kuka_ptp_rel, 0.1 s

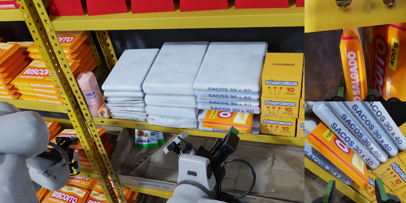R joints -6 -77 54 -169 -33 165 38, 373 -96 385, 97 -22 -12, -4 -62 78, 56. L joints 9 15 26 -140 -132 122 -114, 563 550 117, 95 -7 -29, -29 0 -96, 23. Camera -251 -203 1042, 72 33 -62, 25 -95 -20

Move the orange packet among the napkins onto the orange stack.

R: GRIP(56.2)
L: PTP_REL {A1 0.13, A2 0.63, A3 -0.08, A4 0.11, A5 -0.17, A6 -0.42, A7 0.15}
L: GRIP(0.1)
